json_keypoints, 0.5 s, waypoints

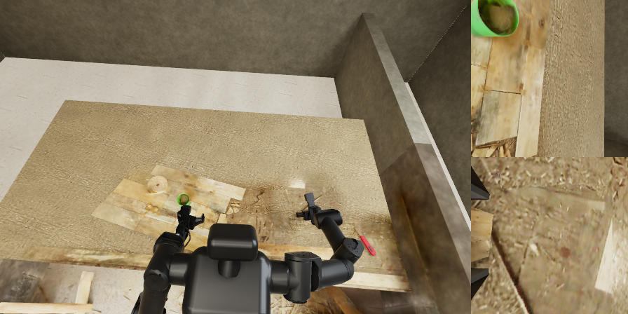R 448 -422 15, 41 14 -90, 30 -95 -1, 73. L 353 229 153, 80 -12 -59, -14 -99 1, 107. Camera -118 -14 1475, 54 2 -84, 7 -100 2
{"right": {"points": [399.4, -438.3, 123.2, 434.5, -377.5, 15.4, 462.5, -465.7, 14.5]}, "left": {"points": [257.4, 243.1, 223.4, 344.5, 166.1, 153.4, 362.5, 291.5, 152.4]}}

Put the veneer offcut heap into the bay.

{"right": {"points": [403.2, -436.5, 118.2, 441.9, -384.8, 10.4, 464.3, -456.0, 10.1]}}
